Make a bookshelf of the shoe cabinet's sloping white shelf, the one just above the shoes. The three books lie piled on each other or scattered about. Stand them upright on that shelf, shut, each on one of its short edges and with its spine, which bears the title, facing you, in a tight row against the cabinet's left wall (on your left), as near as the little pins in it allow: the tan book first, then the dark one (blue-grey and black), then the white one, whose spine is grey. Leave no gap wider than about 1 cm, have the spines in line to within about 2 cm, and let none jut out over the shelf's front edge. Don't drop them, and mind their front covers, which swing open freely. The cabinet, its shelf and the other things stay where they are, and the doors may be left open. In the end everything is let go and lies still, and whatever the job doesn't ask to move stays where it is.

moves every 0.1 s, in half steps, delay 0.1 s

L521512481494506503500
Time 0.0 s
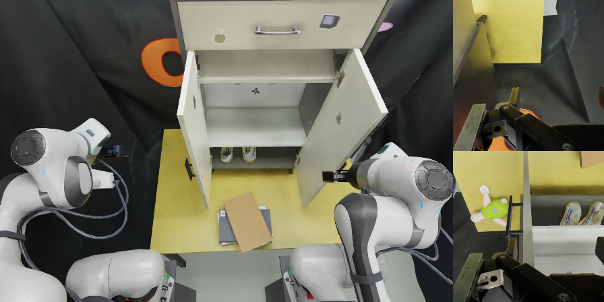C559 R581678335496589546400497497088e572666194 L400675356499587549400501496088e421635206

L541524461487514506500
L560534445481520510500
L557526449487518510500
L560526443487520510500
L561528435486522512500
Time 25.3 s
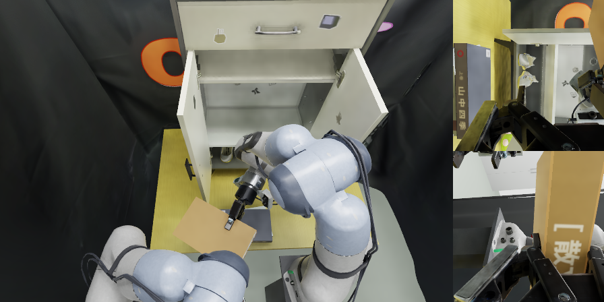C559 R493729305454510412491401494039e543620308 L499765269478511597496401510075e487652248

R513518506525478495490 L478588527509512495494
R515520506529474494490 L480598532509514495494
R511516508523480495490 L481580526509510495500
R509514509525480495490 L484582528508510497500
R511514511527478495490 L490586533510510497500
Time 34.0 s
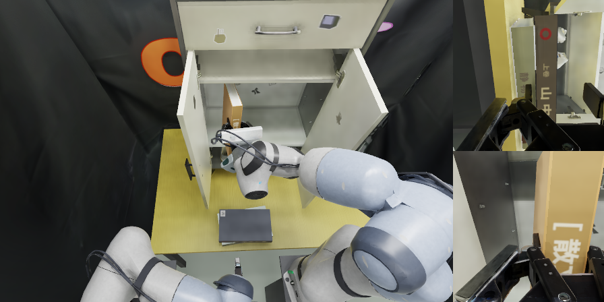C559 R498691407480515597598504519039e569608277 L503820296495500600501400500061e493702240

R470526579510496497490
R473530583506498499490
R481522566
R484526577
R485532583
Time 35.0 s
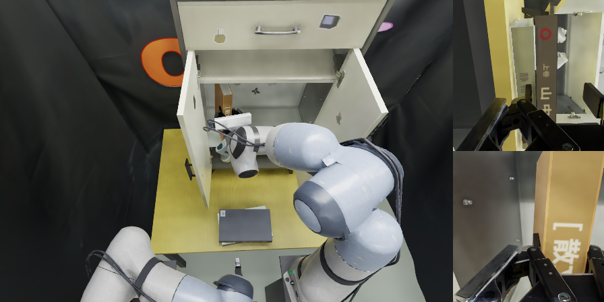C559 R490702430477511597597503523039e551614298 L503820296495500600501400500061e493702240

R487530567
R489530565
R492524549
R495528536
R497530522498502500490
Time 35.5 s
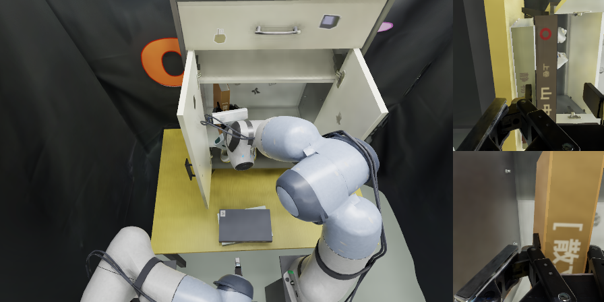C559 R488706439477511597597503522039e546618305 L503820296495500600501400500061e493702240

R500528512496502501490
R501526508
R503524506
R503522504
R503522504
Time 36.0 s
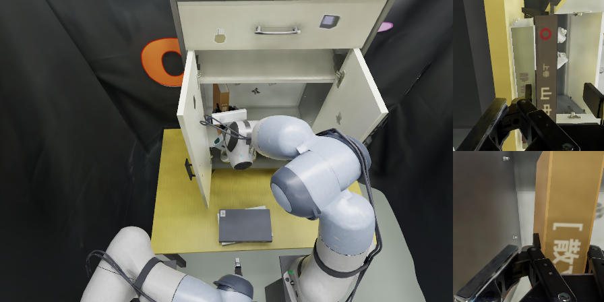C559 R488711440478513597597504522039e544620308 L503820296495500600501400500061e493702240

R504522503
R503518504
R501512504
R501506504
R501506504
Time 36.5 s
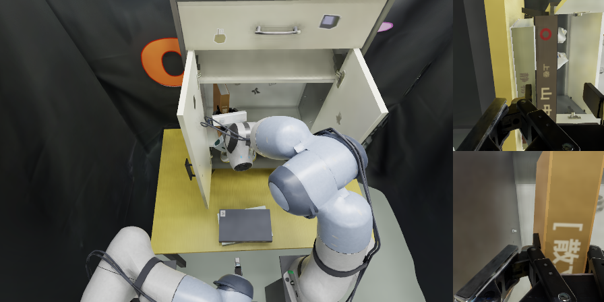C559 R488714440478514596597504522039e543621309 L503820296495500600501400500061e493702240

R501506504
R501506504
R502504502
R502504502
hold
R500504498
R500504498
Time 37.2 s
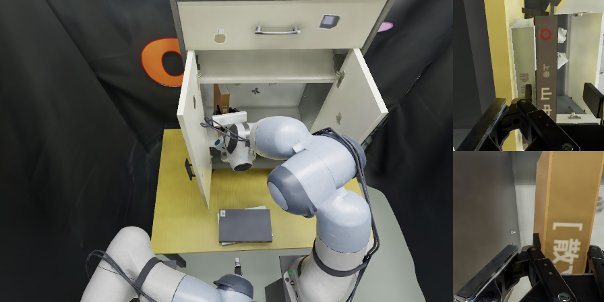C559 R488714441478512597598504522039e542622309 L503820296495500600501400500061e493702240

R502504498
R502504498
R502504498
R502504498
R502504498
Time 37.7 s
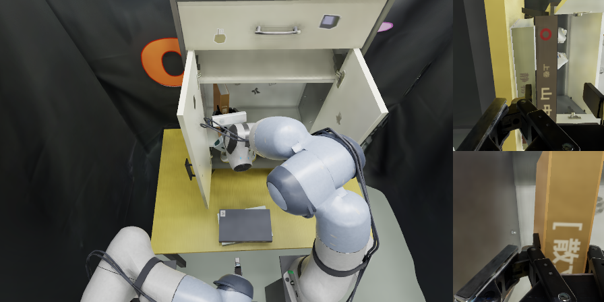C559 R488714441478512597598504522039e542622309 L503820296495500600501400500061e493702240

R502508498
R502510498
R502510498
R502510498
R504510499498502500519
R504510499498502500519
R504510499498502500519
R503512496498502500512
